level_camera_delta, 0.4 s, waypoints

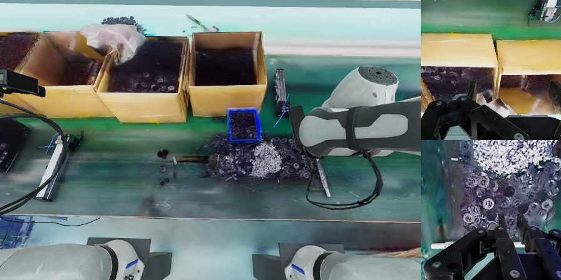R 320 621 288, -1 100 0, 2 0 100, 19. L -406 333 291, 1 89 46, -100 1 0, 88. Camera 713, 0 89 47, 100 0 0

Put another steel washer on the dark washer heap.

R500559501500500500482 L500500500
